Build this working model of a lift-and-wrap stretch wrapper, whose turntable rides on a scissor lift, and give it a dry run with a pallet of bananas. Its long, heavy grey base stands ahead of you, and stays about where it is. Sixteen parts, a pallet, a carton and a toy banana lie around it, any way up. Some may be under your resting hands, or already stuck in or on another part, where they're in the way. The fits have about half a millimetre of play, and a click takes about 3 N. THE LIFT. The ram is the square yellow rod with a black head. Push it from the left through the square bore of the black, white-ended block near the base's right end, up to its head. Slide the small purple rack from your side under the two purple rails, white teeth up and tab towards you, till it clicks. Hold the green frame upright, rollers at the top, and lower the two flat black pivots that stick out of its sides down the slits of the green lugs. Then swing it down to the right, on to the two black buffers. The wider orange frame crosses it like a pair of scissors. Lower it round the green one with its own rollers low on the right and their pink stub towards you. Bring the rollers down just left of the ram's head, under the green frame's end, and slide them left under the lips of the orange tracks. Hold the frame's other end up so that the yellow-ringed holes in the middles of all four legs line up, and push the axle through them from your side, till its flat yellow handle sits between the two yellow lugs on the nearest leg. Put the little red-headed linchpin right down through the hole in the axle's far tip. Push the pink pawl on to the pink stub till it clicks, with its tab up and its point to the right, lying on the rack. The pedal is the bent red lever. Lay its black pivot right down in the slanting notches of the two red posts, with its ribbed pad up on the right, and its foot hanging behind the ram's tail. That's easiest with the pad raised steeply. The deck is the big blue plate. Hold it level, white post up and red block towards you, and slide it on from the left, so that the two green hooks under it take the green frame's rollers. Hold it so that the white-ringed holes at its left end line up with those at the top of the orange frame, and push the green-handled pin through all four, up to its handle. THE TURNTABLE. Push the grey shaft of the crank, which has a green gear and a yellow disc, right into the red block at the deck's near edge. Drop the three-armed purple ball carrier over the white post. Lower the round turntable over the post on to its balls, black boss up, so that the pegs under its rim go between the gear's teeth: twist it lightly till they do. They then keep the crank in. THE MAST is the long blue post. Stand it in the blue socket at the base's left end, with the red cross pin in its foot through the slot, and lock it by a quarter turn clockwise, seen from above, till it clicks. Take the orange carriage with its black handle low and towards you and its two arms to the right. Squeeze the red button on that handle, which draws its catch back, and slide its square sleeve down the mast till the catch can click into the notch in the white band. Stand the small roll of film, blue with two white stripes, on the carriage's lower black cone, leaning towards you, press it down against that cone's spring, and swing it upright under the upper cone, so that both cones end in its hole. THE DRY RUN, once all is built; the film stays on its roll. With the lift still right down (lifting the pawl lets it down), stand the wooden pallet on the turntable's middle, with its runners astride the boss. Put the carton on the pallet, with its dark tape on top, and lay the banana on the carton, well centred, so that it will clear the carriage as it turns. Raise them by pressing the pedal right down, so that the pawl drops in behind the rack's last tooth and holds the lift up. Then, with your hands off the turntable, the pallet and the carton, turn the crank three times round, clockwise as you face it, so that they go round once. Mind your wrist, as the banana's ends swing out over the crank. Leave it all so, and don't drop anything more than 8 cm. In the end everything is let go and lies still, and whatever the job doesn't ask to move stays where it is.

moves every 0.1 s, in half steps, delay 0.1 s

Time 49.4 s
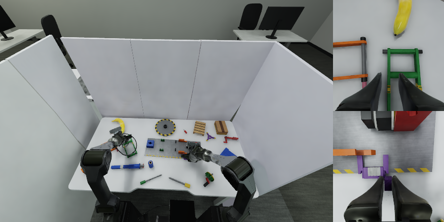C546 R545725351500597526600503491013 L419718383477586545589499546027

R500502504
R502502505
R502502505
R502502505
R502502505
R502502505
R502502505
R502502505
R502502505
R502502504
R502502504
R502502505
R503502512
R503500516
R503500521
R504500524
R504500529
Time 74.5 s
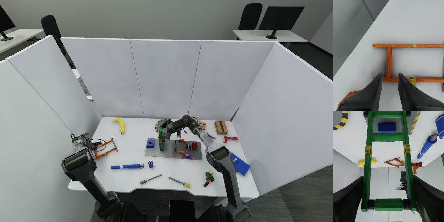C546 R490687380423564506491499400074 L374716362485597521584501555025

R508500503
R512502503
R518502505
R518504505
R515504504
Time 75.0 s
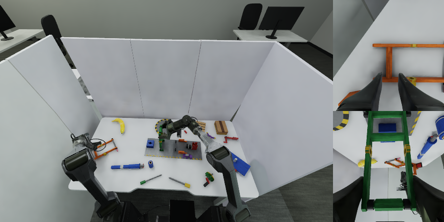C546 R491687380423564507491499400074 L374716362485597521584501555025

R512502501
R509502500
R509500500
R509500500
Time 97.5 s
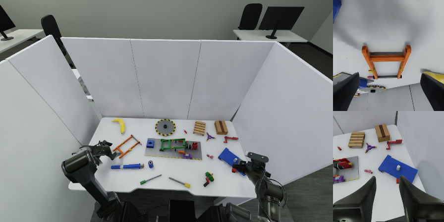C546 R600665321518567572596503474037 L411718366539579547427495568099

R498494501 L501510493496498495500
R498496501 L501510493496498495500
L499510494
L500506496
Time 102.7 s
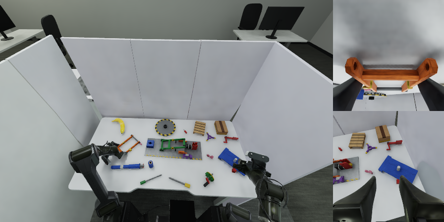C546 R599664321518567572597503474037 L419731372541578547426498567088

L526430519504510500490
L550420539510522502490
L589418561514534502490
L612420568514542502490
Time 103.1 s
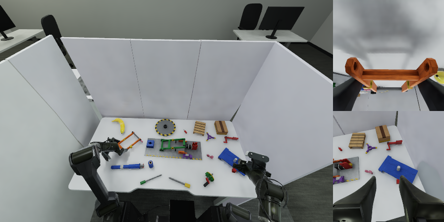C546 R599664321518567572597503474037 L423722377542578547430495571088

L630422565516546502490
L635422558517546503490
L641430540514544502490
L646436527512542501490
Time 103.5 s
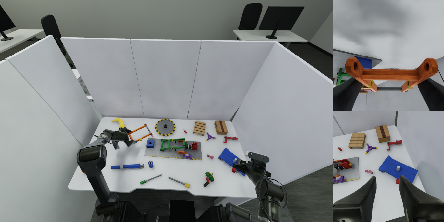C546 R599664321518567572597503474037 L443710389551574543450485585088

L652452511505542502490
L655464499503544501490
L654482482496544502490
L653494469493542503490
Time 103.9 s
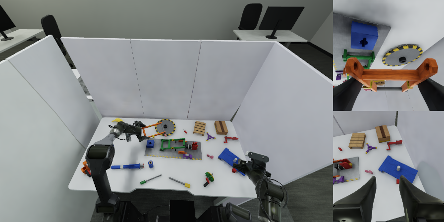C546 R599664321518567572597503474037 L469703392560573533472480594088

L651502456491540504490
L648506449491540504490
L635508444494536505490
L623510441494534505490
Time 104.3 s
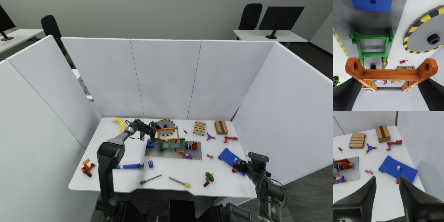C546 R599664321518567572597503474037 L495704386565574516494483598088

L580524458495522504490
L544536476497514503490
L513528490499506503490
L501514502
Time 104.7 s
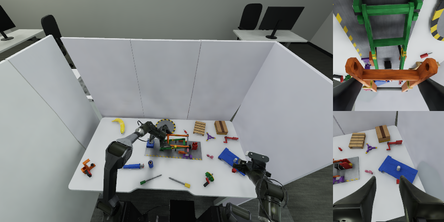C546 R599664321518567572597503474037 L509708378565576505508487599088

L497502503
L498498505
L497498503
L497498503
L497498503
L497498503
hold
L494500505
L490504507
L490504507
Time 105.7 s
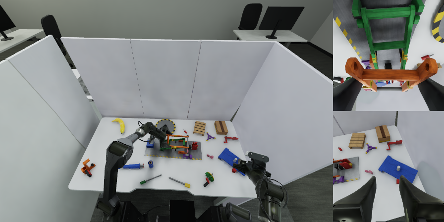C546 R599664321518567572597503474037 L509709378565576505509486599088

L494504505
L496502502
hold
hold
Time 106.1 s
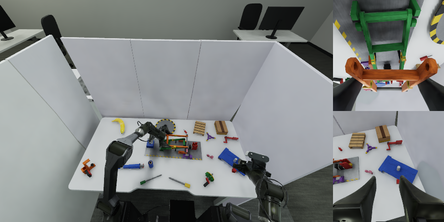C546 R599664321518567572597503474037 L508710379565576505508486599088

hold
L499508503
L499514503
L499514503
L500514500
L500516500
L500514500
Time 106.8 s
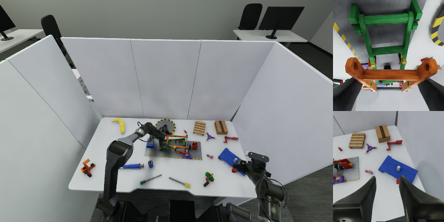C546 R599664321518567572597503474037 L508712379565576505509486599088

L499510498
L499506498
L500502504
L500502511
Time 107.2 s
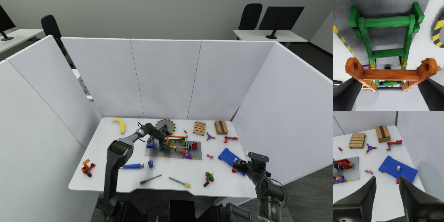C546 R599664321518567572597503474037 L508713379565576505509486599088

L500500511
L500498509
L499496507
L499502507486498504490
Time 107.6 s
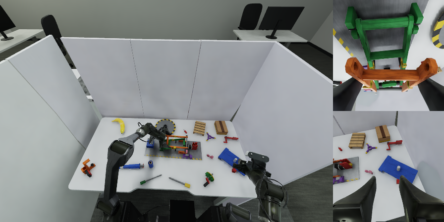C546 R599664321518567572597503474037 L508714380565576505509486599088

L499508507474498505490
L498508505476498506490
L498516501484496509490
L498518496494498511490
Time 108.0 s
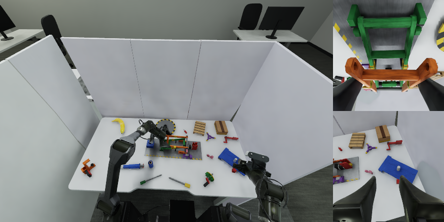C546 R599664321518567572597503474037 L508714380564577497509497599088

L499516498498498510490
L496514500500500515490
L496514500503500521490
L498510501503500516490
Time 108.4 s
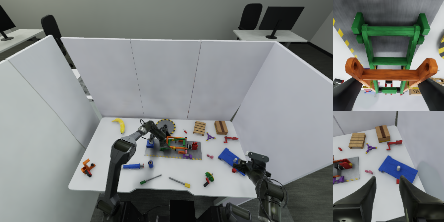C546 R599664321518567572597503474037 L507717380559580495508500600088

L500506500502500510490
L504506500502500514490
L506510499503500521490
L506512499503500527490
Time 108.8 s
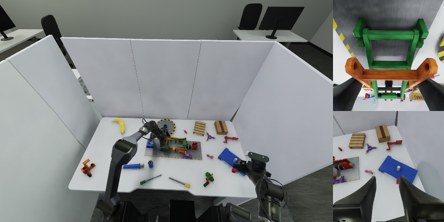C546 R599664321518567572597503474037 L507718380553585496508499600088

L506514499502500530490
L503510501501500522490
L499506503501500513490
L491502504502500505490
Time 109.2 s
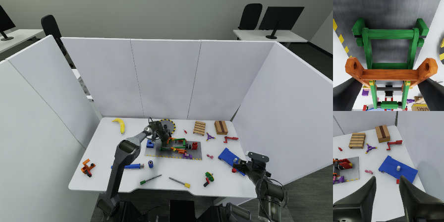C546 R599664321518567572597503474037 L508720380543590497509499600088

L486500504
L483500506502498504490
L477500504
L473500503
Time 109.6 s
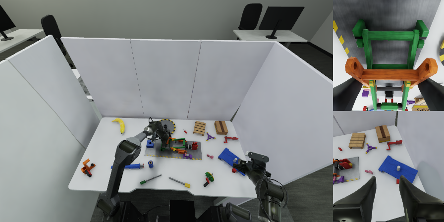C546 R599664321518567572597503474037 L507720380542591497509500600088

L475498502
L483500501
L490500502
L492500501
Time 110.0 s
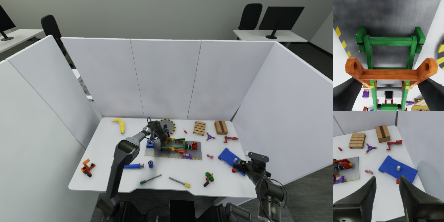C546 R599664321518567572597503474037 L505720380542591497509500600088

L492500501
L492500501
L492500501
L492500501
L494500501
L496500502
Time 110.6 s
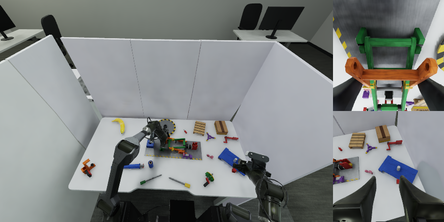C546 R599664321518567572597503474037 L505720380541591497509499600088

hold
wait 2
R523516518498500486500
R547530536495500469500
R553546569498488446500
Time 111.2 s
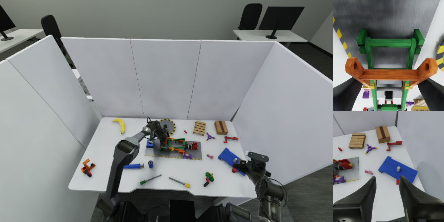C546 R601665323520566572597498474037 L504720380541591497509499600088

R546558593499474428500
R497560602502452431500
R453562600504436439500
R407572577502428464500
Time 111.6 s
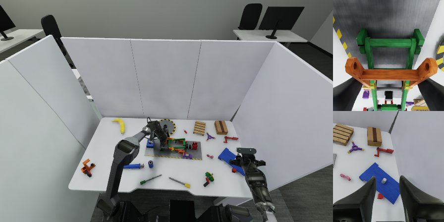C546 R605674336530559575594467489037 L504720380541591497509499600088

R379584554498428486500
R365590525493432503500
R357594505489438516500
R356592481486440522500
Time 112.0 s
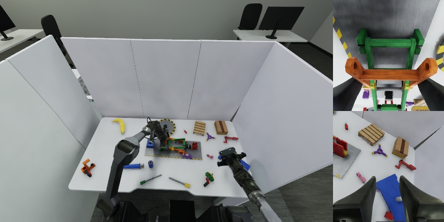C546 R588687345504558581588459525037 L504720380541591497509499600088

R354590467485442524500
R357584444482440523500
R363578428481440522500
R374576405478438519500
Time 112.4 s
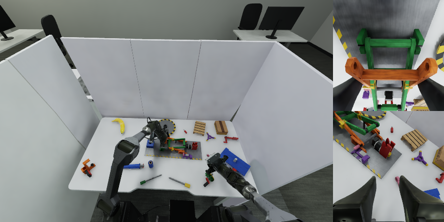C546 R566701340472564571579473555037 L504720380541591497509499600088

R382570388476434515500
R397562373473432512500
R410556363470432511500
R435544380474446510500
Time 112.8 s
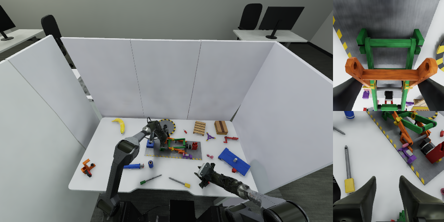C546 R548711325445568548556487582037 L504720380541591497509499600088

R455534400476458506500
R477520438485476505500
R490512463490488502500
R496508477494494501500
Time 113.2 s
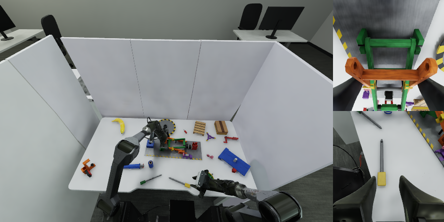C546 R541716313435570529538497592037 L504720380541591497509499600088

R499506483494498501500
R499506483
R499506483
R499506487
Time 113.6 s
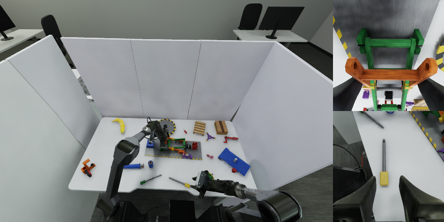C546 R541716312434570528538499592037 L504720380541591497509499600088

R499504492
R498502496
hold
hold
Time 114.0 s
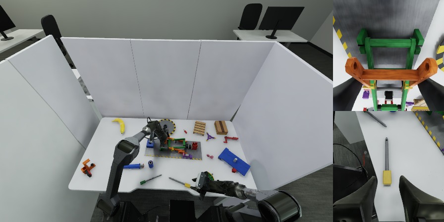C546 R541717310434570526537500593037 L504720380541591497509499600088

hold
R496522502
R495540502499500498500
R494538507
R492534512
R490526513504502498500
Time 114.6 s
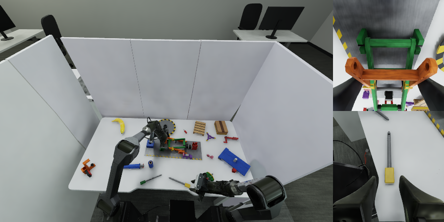C546 R540722310434572524536502593037 L504720380541591497509499600088

R490524511
R491520510
R490514511
R489512514
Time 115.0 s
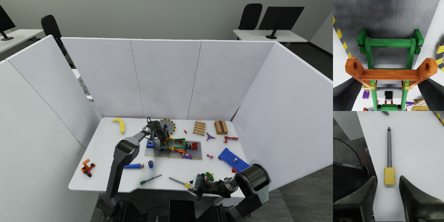C546 R538727310435572524536502593037 L504720380541591497509499600088

R487510515
R486510517
R488506516
R491502515
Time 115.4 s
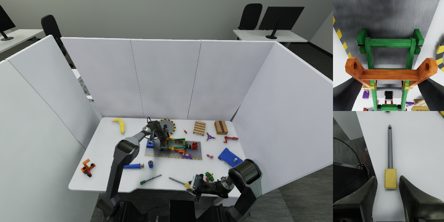C546 R536729310435573523536502593037 L504720380541591497509499600088

R495498513
R496498511504500500473
R496498511503500501473
R496498511503500501485
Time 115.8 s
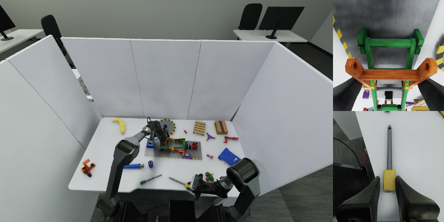C546 R536730311435572524536502593022 L504720380541591497509499600088

R498498510503502501490
R500498504502502499490
R501498502500502500490
R501498502
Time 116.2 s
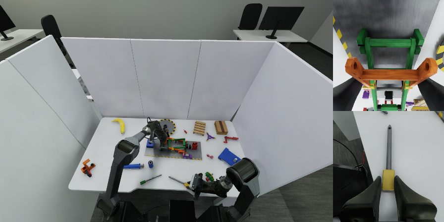C546 R536730312435572525537501593020 L504720380541591497509499600088

hold
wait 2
R500474500
R498448501503498501490
R495422504511498506490
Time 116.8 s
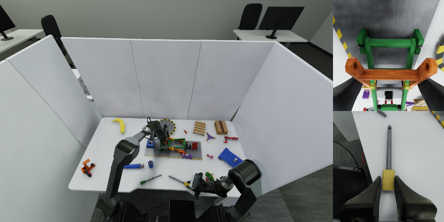C546 R535727313435571526537500593020 L504720380541591497509499600088

R494410507519498509490
R491386510537498519490
R490366511549498526490
R489352505553498535490
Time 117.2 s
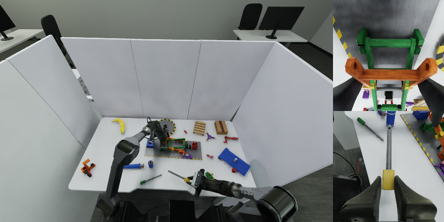C546 R534710315429561536537489592020 L504720380541591497509499600088

R491350495551502541490
R486362502527512551490
R478370514504522564490
R473406538475534566490
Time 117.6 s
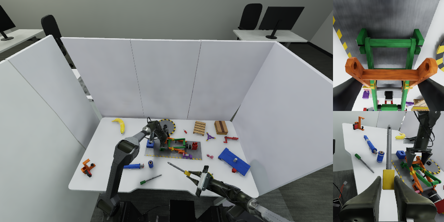C546 R531685315419529551546478586020 L504720380541591497509499600088

R471434557458542563490
R475476566447548552490
R477512567440550542490
R484548558438554532490
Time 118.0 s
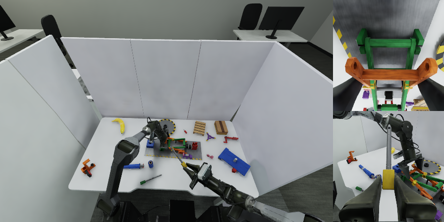C546 R526678323425519564566518573020 L504720380541591497509499600088

R489568549438558523490
R500592529438562513490
R508608514439564505490
R509624490443566495490
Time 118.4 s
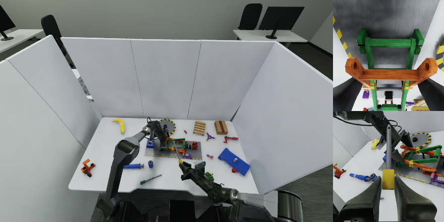C546 R524692328445539574581546536020 L504720380541591497509499600088

R506632473443564486490
R464618483460548483490
R425602499475532483490
R420584516490514487490
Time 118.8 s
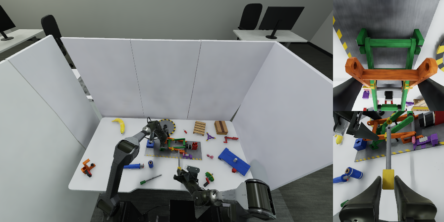C546 R518711325470562573589545498020 L504720380541591497509499600088

R437572526498506490490
R472546535501502493490
R490524542
R499508533
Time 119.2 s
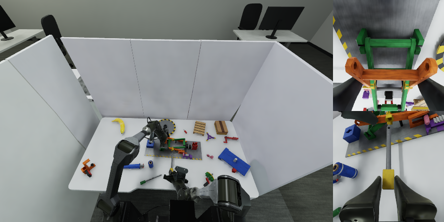C546 R510719328475564573591541495020 L504720380541591497509499600088

R501506517
R500508504
R500508500
R500508500
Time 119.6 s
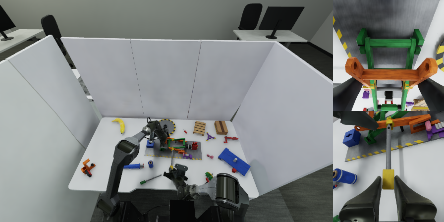C546 R510719331475563574591542496020 L504720380541591497509499600088

R500508500
R500506500
R500504500
hold
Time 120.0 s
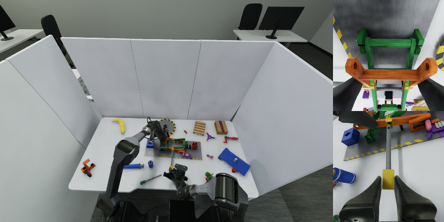C546 R511720331475563573591541496020 L504720380541591497509499600088

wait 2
R502502504
R502504505
R502504504
hold
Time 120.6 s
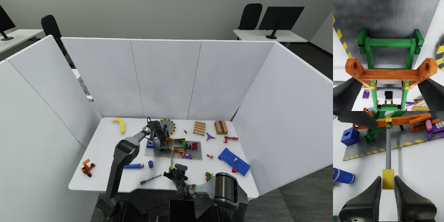C546 R511721332475563573591540496020 L504720380541591497509499600088

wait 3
R502500505
R503500512
R501500513
R500500515
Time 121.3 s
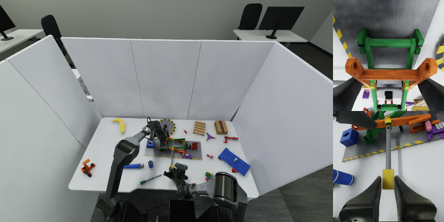C546 R511721333475564573591540496020 L504720380541591497509499600088

R498500516501500497490
R499500513
R499498513
R500498515
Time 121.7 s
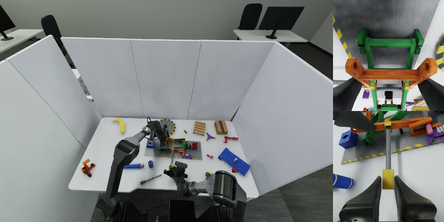C546 R511721335476564573592540496020 L504720380541591497509499600088

R500500515
R500500515
R501498517500500496490
R502498514
